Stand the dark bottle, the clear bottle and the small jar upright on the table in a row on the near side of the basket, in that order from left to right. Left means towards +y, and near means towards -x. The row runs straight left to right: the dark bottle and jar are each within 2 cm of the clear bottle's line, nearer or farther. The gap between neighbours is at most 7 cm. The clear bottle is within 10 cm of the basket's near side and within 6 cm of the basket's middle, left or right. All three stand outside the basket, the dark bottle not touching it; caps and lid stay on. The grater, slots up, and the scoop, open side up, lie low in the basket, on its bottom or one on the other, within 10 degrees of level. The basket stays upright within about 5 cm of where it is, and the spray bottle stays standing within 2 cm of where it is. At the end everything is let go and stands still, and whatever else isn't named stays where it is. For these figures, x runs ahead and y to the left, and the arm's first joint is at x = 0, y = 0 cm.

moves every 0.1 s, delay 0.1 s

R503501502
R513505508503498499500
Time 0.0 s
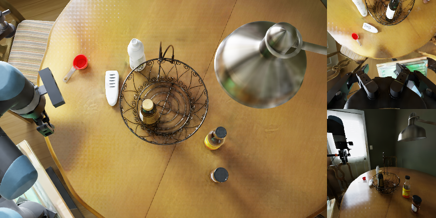C576 R419741304499600500545501411085

R527510516506495498500
R545516525510492497500
R563523532513488495500
R579528535515485492500
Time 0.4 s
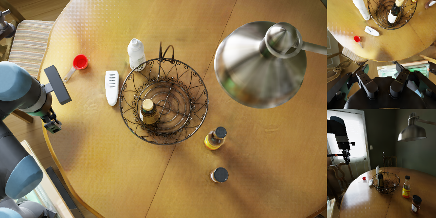C576 R426743309501600506549505413085

R592532534517483489500
R602534530517481485500
R607535523517480483500
R608534515516479480500
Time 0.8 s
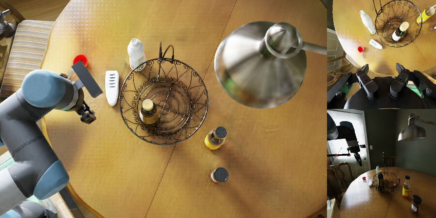C576 R449750317509597521562511423085

R603532506514480479500
R595529499511481478500
R583525493509484479500
R567520490506487482500
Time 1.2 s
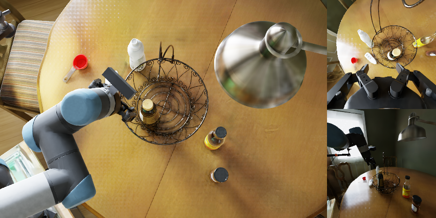C576 R473756319521591535576507435085

R549516490504490487500
R530512492502494492500
R517509495501496496500
R508507497
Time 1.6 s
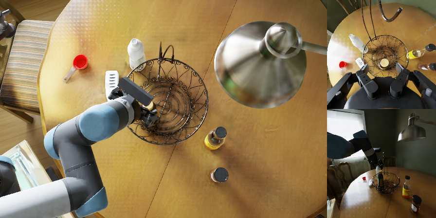C576 R485759317528587540581500441085

R503505498
R500505498
R499504498
R499504499
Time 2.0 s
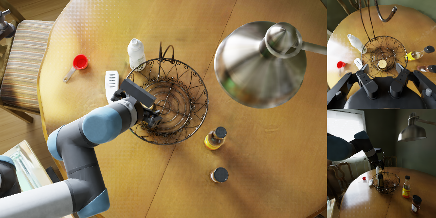C576 R486760317528587540582500442085

R499503499
R499502500
hold
hold
